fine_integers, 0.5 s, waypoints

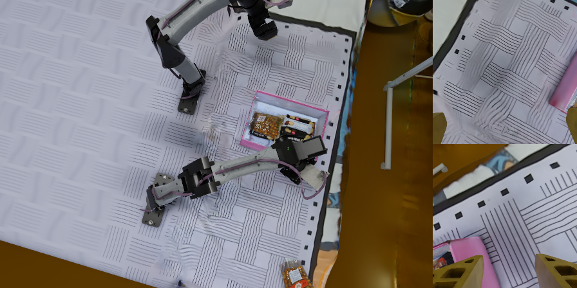R 480 -6 147, 53 -12 -84, -40 -91 -12, 42. L 218 407 321, 44 26 -86, 51 -86 0, 94. Camera 215 -168 1097, -5 19 -98, 96 27 0
47982,-596,14685,29357,-6693,8953,4152,21764,40741,32148,-27977,-7732,-7745,9440

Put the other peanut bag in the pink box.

52219,-20893,12832,25259,-11498,8861,4139,21754,40727,32134,-27979,-7731,-7741,9440
